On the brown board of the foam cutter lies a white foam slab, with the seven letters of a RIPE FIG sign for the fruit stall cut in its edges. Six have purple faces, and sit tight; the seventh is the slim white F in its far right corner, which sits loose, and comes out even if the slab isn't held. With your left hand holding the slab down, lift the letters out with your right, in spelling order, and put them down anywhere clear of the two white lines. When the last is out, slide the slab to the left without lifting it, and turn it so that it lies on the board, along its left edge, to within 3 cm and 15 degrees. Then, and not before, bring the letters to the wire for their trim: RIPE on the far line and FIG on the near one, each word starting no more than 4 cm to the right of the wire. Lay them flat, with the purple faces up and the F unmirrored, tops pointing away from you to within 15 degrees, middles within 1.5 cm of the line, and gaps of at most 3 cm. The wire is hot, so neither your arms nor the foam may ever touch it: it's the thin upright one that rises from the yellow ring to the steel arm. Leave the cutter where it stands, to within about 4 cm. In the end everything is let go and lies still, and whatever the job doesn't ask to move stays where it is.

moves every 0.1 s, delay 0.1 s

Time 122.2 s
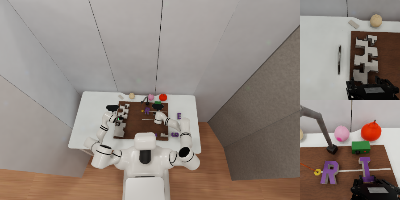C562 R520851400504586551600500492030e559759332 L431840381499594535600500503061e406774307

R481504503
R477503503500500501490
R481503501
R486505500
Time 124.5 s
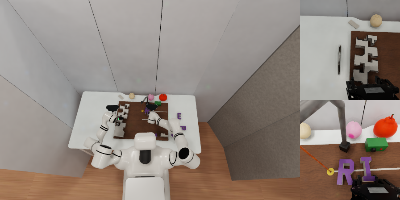C562 R509856401505587549600500490039e543759332 L431840381499594535600500503061e406774307

R507471501501510500500
R514477499501516500500
R519488491500517500500
R523494487500517500500
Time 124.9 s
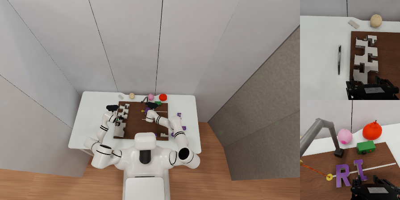C562 R512847400512587548596501473039e544756334 L431840381499594535600500503061e406774307

R528499485499518500500
R529500485499518500500
R529500485499518500491
R528500485500518500491
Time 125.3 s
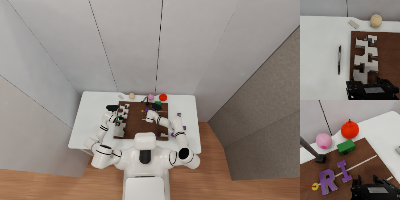C562 R522847394524588542586501449037e546756334 L431840381499594535600500503061e406774307

R528500484500519500495
R528500483499518500500e505498501
R528500484499518500500e506497502
R529499485500518499500
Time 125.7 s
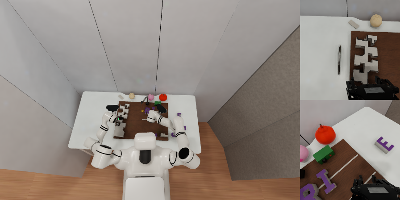C562 R533847387533588534569501428031e548757334 L431840381499594535600500503061e406774307

R529500484500519500500
R529501483499519500500
R530500484499518500500
R529500483499518500500
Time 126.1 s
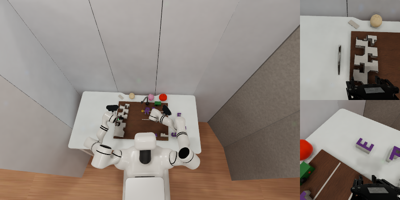C562 R545848381541588523547501412031e551757333 L431840381499594535600500503061e406774307

R529500483499519500500
R529500483499519500500
R528500485500517500500
R524500487500515500500
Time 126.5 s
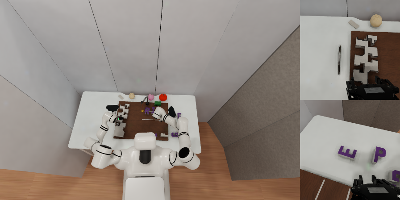C562 R556848374545589511523501403031e555758333 L431840381499594535600500503061e406774307

R519500489499512500500
R512499494499507500500
R510499496500506500500
R510499495500506500500
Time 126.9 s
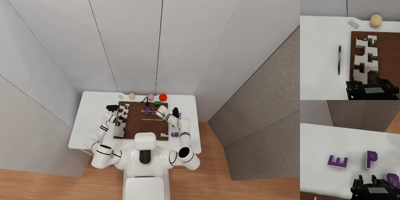C562 R562848371545589504509500400031e558758333 L431840381499594535600500503061e406774307

R511499494500506499500
R509499495500506500500
R508500496500505500500
R509499496500505499500
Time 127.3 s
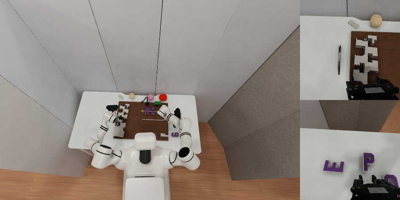C562 R565849369545589500501500400031e560758332 L431840381499594535600500503061e406774307

R508499496500505500500
R507499497500504500500
R505499499
R502499500
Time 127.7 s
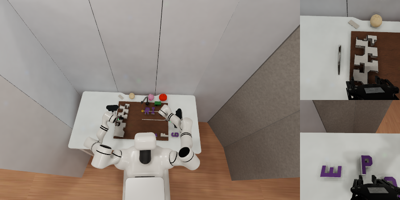C562 R567849368546589498496500400031e561758332 L431840381499594535600500503061e406774307

hold
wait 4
R506511499
R511522498500501500500
R512527496
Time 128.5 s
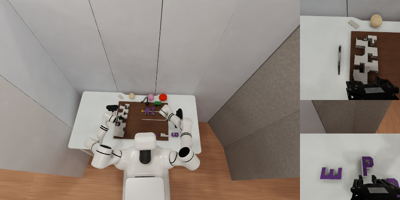C562 R569851368546589498495500400031e561759332 L431840381499594535600500503061e406774307

R510526497
R507519497
R504513497
R501507499500500500475
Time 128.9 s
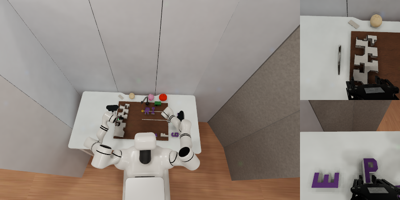C562 R573859367546589497494500400031e559762330 L431840381499594535600500503061e406774307

R499503499500500500475
R498501500500499500486
R498501501500499500495
R499501500500500500495
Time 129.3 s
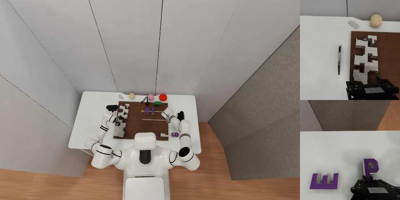C562 R574860367546589497494500400012e559762330 L431840381499594535600500503061e406774307

R499501500500500500494
R499496500
R499491500
R502480500
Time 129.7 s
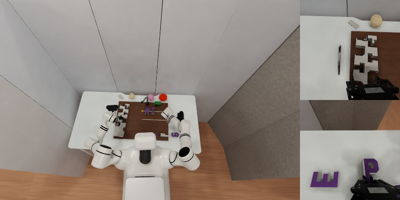C562 R573860367546589497494500400012e559762330 L431840381499594535600500503061e406774307

R503472500
R504470501
R505472500
R504484500
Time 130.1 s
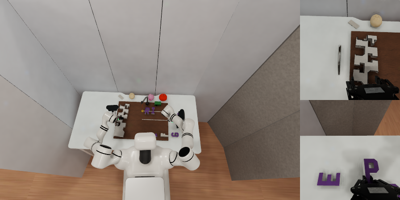C562 R572849367545589497494500400012e564759331 L431840381499594535600500503061e406774307

R504494500
R502499500
R502499500
hold
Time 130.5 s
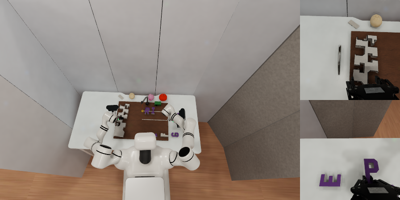C562 R573847367546589497494500400012e566757331 L431840381499594535600500503061e406774307

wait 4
R491501507500492500490
R482502513500484500490
R474504517500481501490
R474504517500481501490
R474504517501481501490
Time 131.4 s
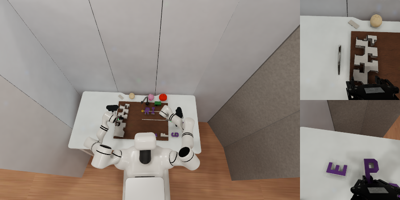C562 R567847372546589506515499401012e564758332 L431840381499594535600500503061e406774307

R474504517501480501490
R474504517500480500490
R474504517500481500490
R474504516500481501490
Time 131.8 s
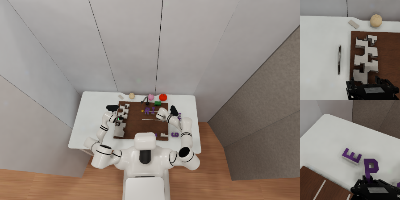C562 R557849378542589519542499409012e561758332 L431840381499594535600500503061e406774307

R475503516501481501490
R475503517501481501490
R474503516500481500490
R474503516500481500490
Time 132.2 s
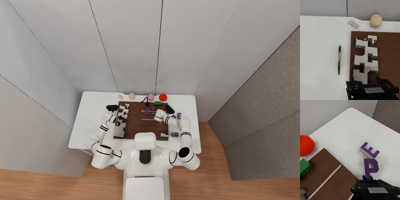C562 R548850385535589530566499425012e560757333 L431840381499594535600500503061e406774307

R474504516500481501490
R475504516501482501490e498503499
R476503516501482501490e497503499
R475504515500481501490
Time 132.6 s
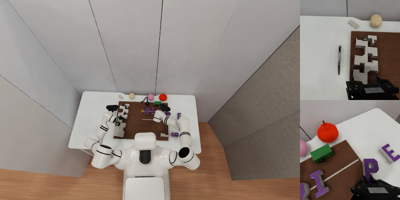C562 R538851392525589538584499446012e558757333 L431840381499594535600500503061e406774307

R476504515500481500490
R476503516500482500490
R476504515500483501490
R484503508500490501490
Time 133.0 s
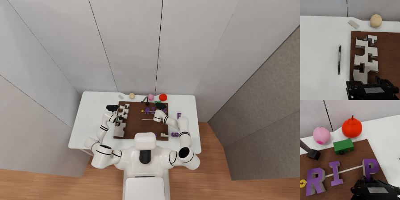C562 R528852398514589543596499471012e557757334 L431840381499594535600500503061e406774307

R487502506500491501490
R485503508500489500490
R486502509501491501490
R488502505500493501490
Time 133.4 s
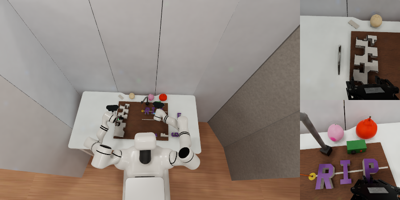C562 R523853401507589545599499485012e556756334 L431840381499594535600500503061e406774307

R491505502500495500490
R494507502500497500490
R494508500500497500490
R494507500500497501490
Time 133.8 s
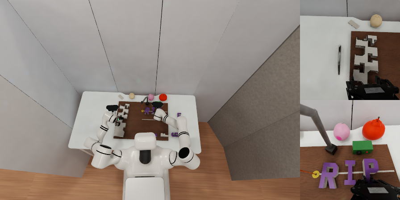C562 R521854403505589546600499492012e554757334 L431840381499594535600500503061e406774307

R494507500500497501490
R496507500
R496505499499499500514
R496503498499499500509
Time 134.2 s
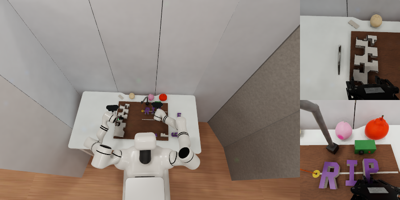C562 R520857404503589546600500494013e553757333 L431840381499594535600500503061e406774307

R496501499500499501506
R497501499
hold
hold
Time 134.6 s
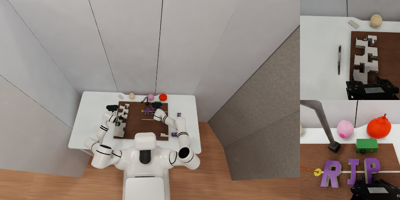C562 R519857403502589545600500495021e553758333 L431840381499594535600500503061e406774307

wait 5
R501482499
R503464499
R518469497
R530483493
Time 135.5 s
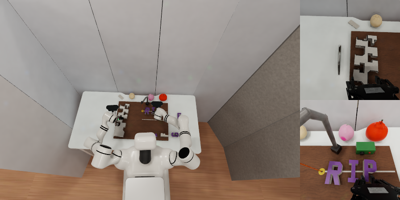C562 R519849402501589545600501496021e559754335 L431840381499594535600500503061e406774307

R538496487499501499534
R538500487499501499534
R537502487499501499521
R536501487499501500505
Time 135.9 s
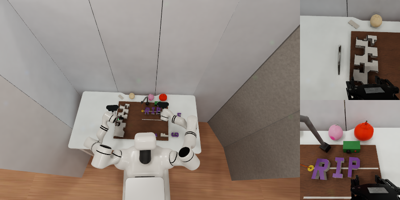C562 R530847398502589545600500496049e571752333 L431840381499594535600500503061e406774307

R535501487e530501482
R537501487e529501480
R536502486
R536501487
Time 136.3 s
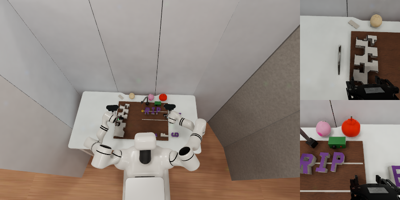C562 R544847393501590544600500496054e583751327 L431840381499594535600500503061e406774307

R535501487499500499500
R536502486
R532501487
R528501488
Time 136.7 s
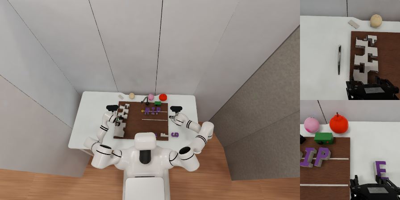C562 R559848388502590543600500496054e594748320 L431840381499594535600500503061e406774307

R522501491
R513501495
R510500496
R509500496
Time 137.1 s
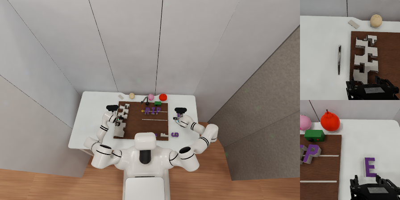C562 R567848385502590543600499496054e599746316 L431840381499594535600500503061e406774307

R511501495
R509501496
R507500497
R507500497
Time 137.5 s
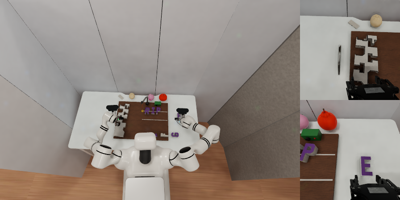C562 R570848384502590543600499496054e601745314 L431840381499594535600500503061e406774307

R507501496499500501500
R507501496
R506500499
R503500500e500504497
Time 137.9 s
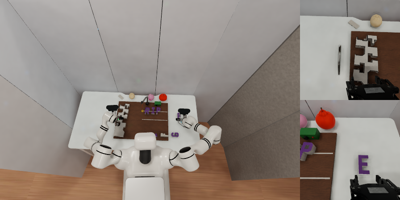C562 R573848383501590543600500496054e602744312 L431840381499594535600500503061e406774307

Re500504497
R500502498
R499501498
hold
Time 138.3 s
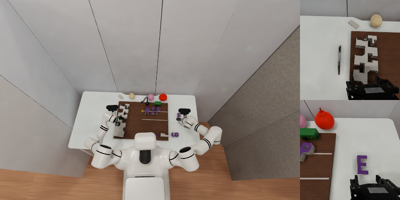C562 R574848383502590543600500496054e602745311 L431840381499594535600500503061e406774307

hold
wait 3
R500512506500502500500
R499523511500503500500
R497526512
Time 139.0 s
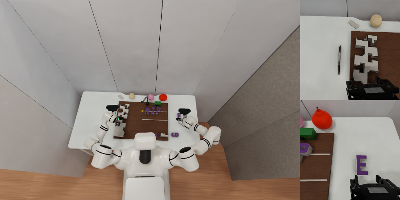C562 R574851384503591542600500494054e601747312 L431840381499594535600500503061e406774307

R496525512
R497518508
R496511505
R497505503500500500471
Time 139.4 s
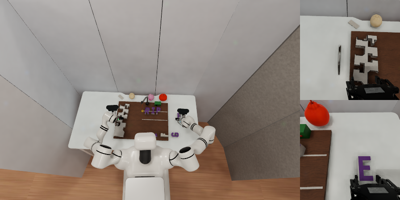C562 R574860388503591542600500493054e596753315 L431840381499594535600500503061e406774307

R499502502500500500471
R500500501500500500482
R501500500500500500490
R500500500500500500490
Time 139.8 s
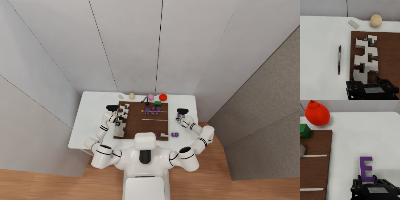C562 R573861388503591542600500493036e595753315 L431840381499594535600500503061e406774307

R500500500500500500490
R501495500
R500490500
R502479501
R502471502
R504469503
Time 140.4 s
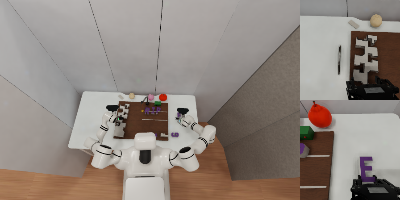C562 R572856388502591542600500493036e597750315 L431840381499594535600500503061e406774307

R504471502
R504482502
R503493503
R502499501
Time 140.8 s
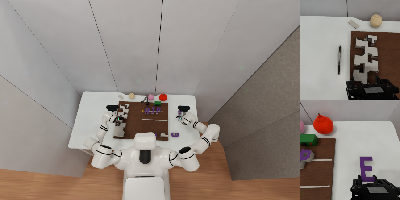C562 R573847388503591542600500493036e599744316 L431840381499594535600500503061e406774307

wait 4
R490501505
R479503509
R468505510
R466505510
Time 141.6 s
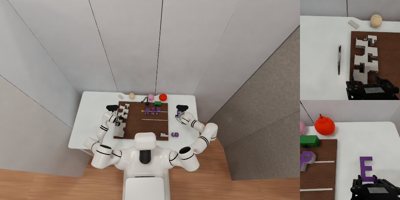C562 R570847390504591542600499492036e597746318 L431840381499594535600500503061e406774307

R467505511
R467505511500498500490
R467506510
R467506509
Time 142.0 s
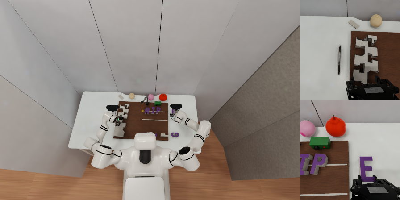C562 R557849394503590543600499493036e588750324 L431840381499594535600500503061e406774307

R467506509
R468506509
R479504505
R482503504
